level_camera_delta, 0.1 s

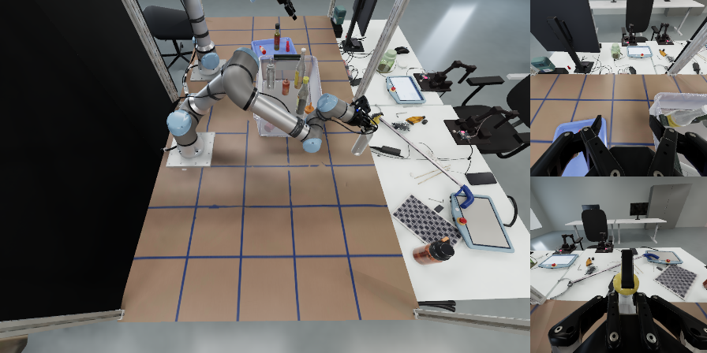R 513 775 713, 88 47 1, 1 0 -100, 27. L 182 660 1538, 64 76 1, 1 0 -100, 88. Camera 995, -1 87 49, 100 1 0

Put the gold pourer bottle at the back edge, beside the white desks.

R499511501500500500473 L500500500500500500500
